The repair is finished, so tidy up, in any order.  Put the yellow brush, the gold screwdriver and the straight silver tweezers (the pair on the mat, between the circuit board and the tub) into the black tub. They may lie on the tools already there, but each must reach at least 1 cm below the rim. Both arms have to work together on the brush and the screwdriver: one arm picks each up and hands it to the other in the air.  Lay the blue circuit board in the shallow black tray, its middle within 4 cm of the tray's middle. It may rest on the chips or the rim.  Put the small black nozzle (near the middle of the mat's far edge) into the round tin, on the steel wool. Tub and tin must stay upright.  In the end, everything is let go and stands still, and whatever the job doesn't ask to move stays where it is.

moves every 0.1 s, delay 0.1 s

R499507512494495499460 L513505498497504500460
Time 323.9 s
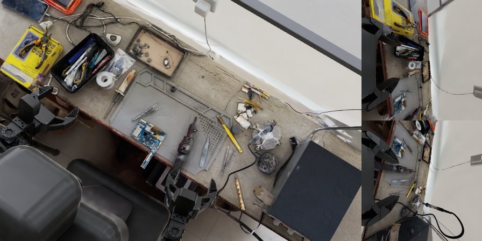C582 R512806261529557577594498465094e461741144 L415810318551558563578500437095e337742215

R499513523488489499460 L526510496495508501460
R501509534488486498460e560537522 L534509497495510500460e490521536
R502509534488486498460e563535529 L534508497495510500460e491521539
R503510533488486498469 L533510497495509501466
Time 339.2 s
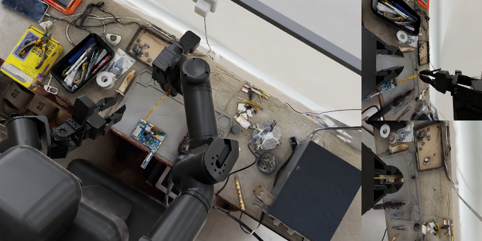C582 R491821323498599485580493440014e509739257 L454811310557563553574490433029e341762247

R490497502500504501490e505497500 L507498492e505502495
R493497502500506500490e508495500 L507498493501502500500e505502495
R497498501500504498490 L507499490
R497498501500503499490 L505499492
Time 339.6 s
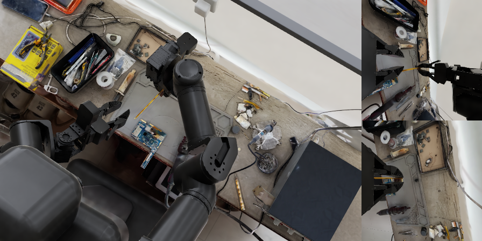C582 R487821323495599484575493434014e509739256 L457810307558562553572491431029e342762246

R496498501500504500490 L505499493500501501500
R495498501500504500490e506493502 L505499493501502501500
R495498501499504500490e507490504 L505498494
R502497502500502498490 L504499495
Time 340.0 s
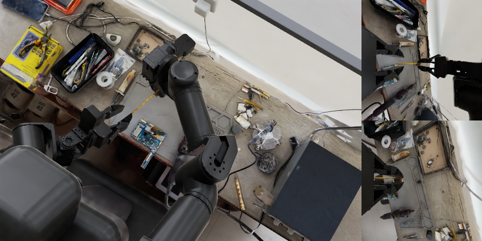C582 R483821323493598484571493430014e510739256 L459810304558562552571492430029e343763246

R502498502 L502499498
R502498502
R503499501
R503499501
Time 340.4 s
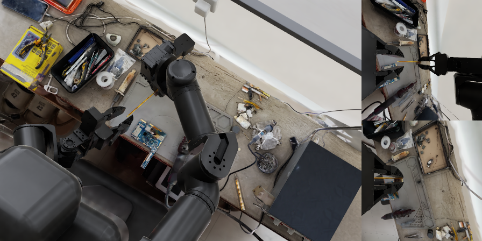C582 R483820323494599484570493429014e511738256 L460810303559562552570492430029e344763246

R503499501
R503499501
R502499501
R501499501
hold
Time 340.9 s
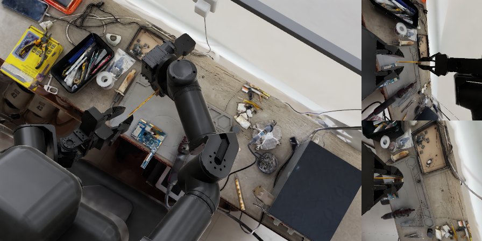C582 R483820323494599484570493429014e511738256 L460810303559562552571492430029e344763246

hold
L505505504
L509509508
L510510509
L506505505
L504504503
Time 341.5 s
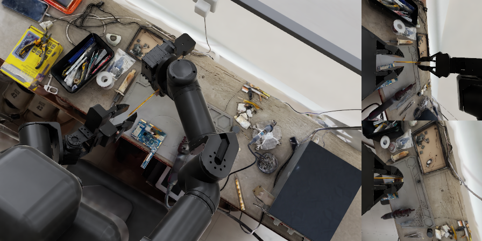C582 R483820323494599484570493429014e511738256 L462813305559562552571492430029e347765247

L505505504
L505506505
L505505504
L505505504
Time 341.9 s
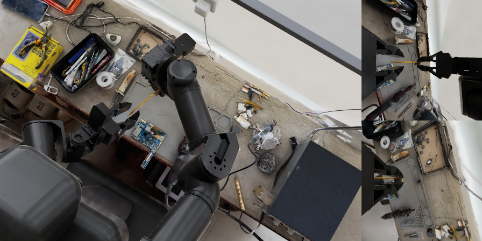C582 R483820323494599484570493429014e511738256 L464815307559562552571492430029e349766248

L505505504
L504503503
L502502501e499501507
Le498500507
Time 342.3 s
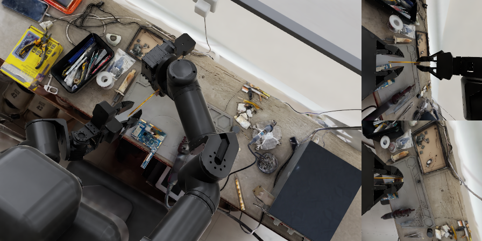C582 R483820323494599484570493429014e511738256 L466816308559562552571492430029e350767249

hold
hold
hold
hold
L500500500500501500471
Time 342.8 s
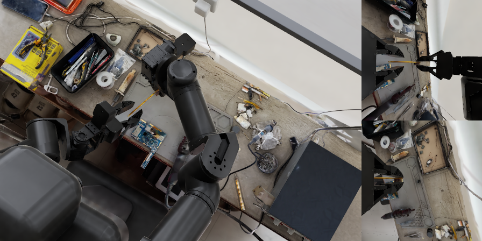C582 R483820323494599484570493429014e511738256 L466816308559562552571492430029e350767250

L500500500500501500471
L500500500500500500478
L500500500500500500495
hold
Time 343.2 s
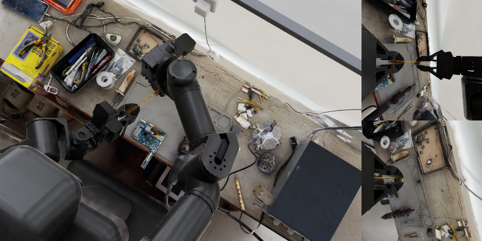C582 R483820323494599484570493429014e511738256 L466816308559562552570492429004e350767251

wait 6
R500500500500500500514
R500500500500500500512
R500500500500500500510
hold
hold
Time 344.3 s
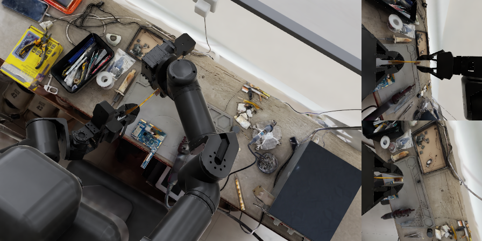C582 R483820323494599484570493429024e512738256 L466816308559562552570492429004e350767251

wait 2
R504488498501499499500
R507475495503498498500
R511481485507496498500 L493500505500498500497
R512494475510493498500e542496466 L486500511500496500497
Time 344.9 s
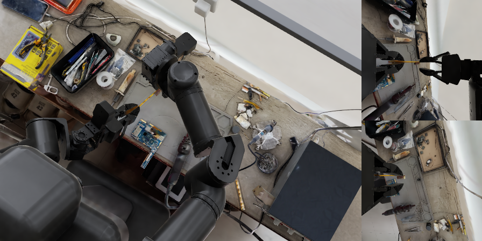C582 R486814322497599488571493430025e517737252 L466816308559562552570492429004e350766251

R513505467510492497500e542494462 L482501514500495500497
R514504466510492496500 L482501514499495499497
R512504467510492497500 L482501513499495499497
R512505466509493497500 L482501514500495500497
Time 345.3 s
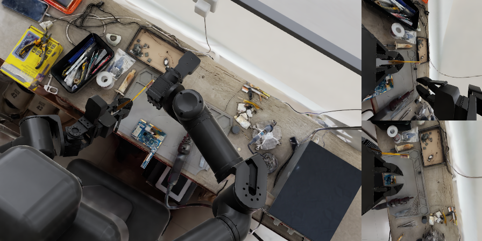C582 R492815310503600503578500437025e532736237 L459817313556562555575491434004e347765250

R512505466509493497500 L482501513500495500497
R512505466509493497500e522490459 L482500513499495500497
R513506466509493497500e520489459 L482501513499495500497
R513505466509492497500 L481500514500496500497
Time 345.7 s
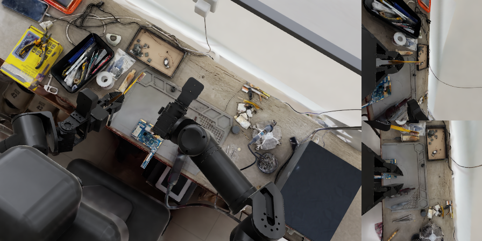C582 R499816298507598518583504445025e541734220 L453817319553562558579490439004e344764248

R513505465509493497500 L481501513500496500497
R512506465509493497500 L481500513500495500497
R512506465508493497500 L482500512499495500497
R513506465508493497500 L481500512499496500497
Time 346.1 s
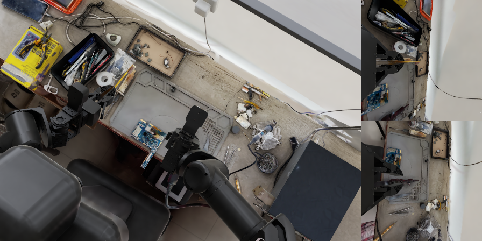C582 R504818287510594531588506454025e546730205 L447817323550562560582490443004e342762248

R513506465509494497500 L481500512500496500497
R514507464508494497500 L481500512500496499497
R513508464507494498500 L481500511499496499497
R514507465508494497500 L480500512500496500497
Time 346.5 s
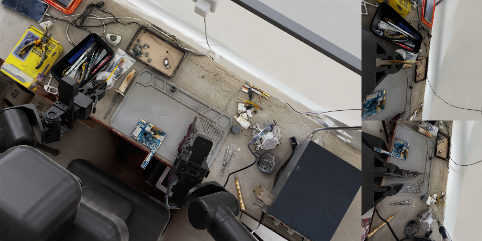C582 R512820274511588547593507465025e548722186 L439817329547562563585488449004e339760247

R514507464508494497500 L481499512500497500497
R514508463507494498500 L481500511500497500497
R516509464507495497500 L480499511500497500497
R518509463507495496500 L480499510499497500497
